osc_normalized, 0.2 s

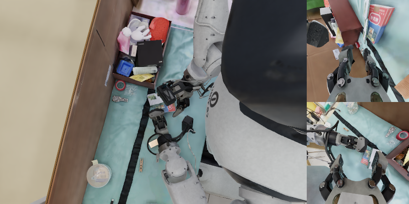R 218 -28 158, 40 65 -65, 70 -68 -24, 92. L 253 3 79, 48 -77 -43, -18 40 -90, 28. Camera 233 123 1148, 4 -15 -99, -97 -24 0

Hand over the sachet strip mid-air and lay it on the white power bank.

[-0.002, 0.002, 0.001, 0.000, 0.000, 0.000, -0.54, 0.010, -0.023, -0.051, 0.018, -0.009, -0.019, 0.63]
